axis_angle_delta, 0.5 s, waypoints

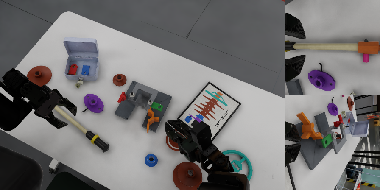R 502 -125 63, 38 80 -47, 90 -43 0, 5. L 349 184 60, 12 -34 -93, 97 -15 18, 36. Camera 157 -213 954, 40 22 -89, 49 -87 0

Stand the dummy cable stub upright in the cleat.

right position: 0.0 0.0 0.0; rotation: 0.12 0.97 0.21 0.1; gripper: 0.5
left position: 0.3 -1.3 -4.1; rotation: -0.38 0.64 -0.67 0.6; gripper: 3.3
